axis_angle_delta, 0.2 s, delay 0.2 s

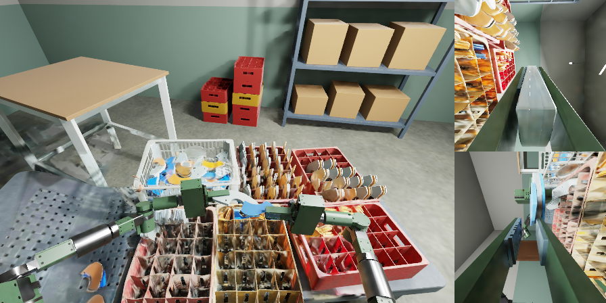R 564 -136 319, 10 99 1, 1 1 -100, 19. L 649 7 307, 17 -98 0, -1 -1 100, 12. Base. Camera 135 -1 908, 79 0 -62, 0 -100 -1

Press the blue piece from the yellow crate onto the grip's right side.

right position: 0.0 -2.9 1.2; rotation: -0.72 0.61 -0.35 14.1; gripper: 3.0
left position: 0.0 0.0 0.0; gripper: 0.0
base: 0.0 0.0 0.0
